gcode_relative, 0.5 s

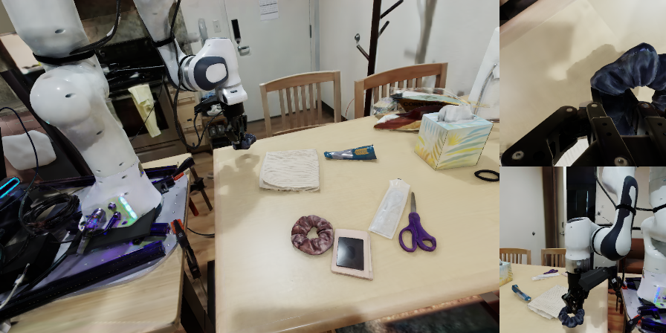R 340 191 73, 1 -2 -100, 54 84 -1, 26. Camera 304 -603 471, 6 84 -53, 97 -17 -17

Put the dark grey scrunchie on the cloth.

G91 G1 X-0.2 Y-0.9 Z-26.3 A0.1 B0.3 C0.1 S0.3
